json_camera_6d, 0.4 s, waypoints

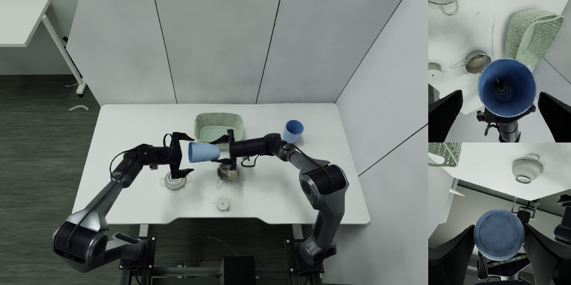R -1 36 930, -92 13 38, 6 98 -19, 61. L -86 44 881, 59 2 81, 2 -100 1, 99. Camera 1015, -1 -48 -88
{"right": {"position": [-0.001, 0.036, 0.930], "rotation": [0.393, 0.150, 0.907, 0.061, 0.980, -0.189], "gripper": 0.061}, "left": {"position": [-0.086, 0.044, 0.881], "rotation": [-0.807, -0.014, 0.590, 0.022, -1.000, 0.006], "gripper": 0.099}}

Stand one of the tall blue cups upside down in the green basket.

{"right": {"position": [0.138, 0.050, 0.989], "rotation": [0.529, 0.087, 0.844, -0.035, 0.996, -0.081], "gripper": 0.021}, "left": {"position": [-0.120, 0.103, 0.935], "rotation": [-0.848, -0.381, 0.368, 0.440, -0.893, 0.091], "gripper": 0.100}}
